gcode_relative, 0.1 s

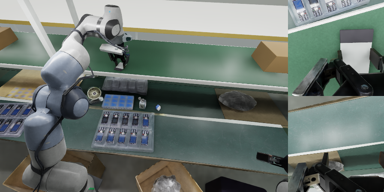R 346 -444 396, 47 -1 -88, -2 100 -2, 88. L 662 398 452, -1 0 -100, -2 100 0, 53. Camera 3 9 987, 63 21 -75, 33 -94 2

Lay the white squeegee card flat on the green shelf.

T2 G91 G1 X0.2 Y0.4 Z-0.9 A0.0 B0.0 C0.0 S72.8
